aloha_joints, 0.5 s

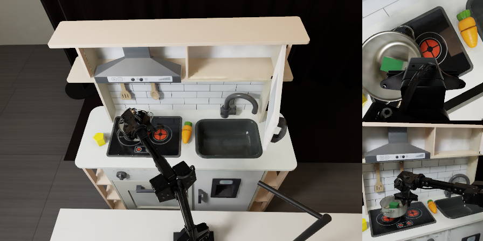R joints 31 13 -9 -23 74 65, 359 149 80, 37 -22 -90, -50 -87 0, 8. Camera -199 8 831, 62 2 -79, -1 -100 -4
[0.548, 0.223, -0.152, -0.399, 1.298, 1.139, 0.15]

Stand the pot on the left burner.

[0.587, 0.243, -0.141, -0.387, 1.241, 1.081, 0.00]
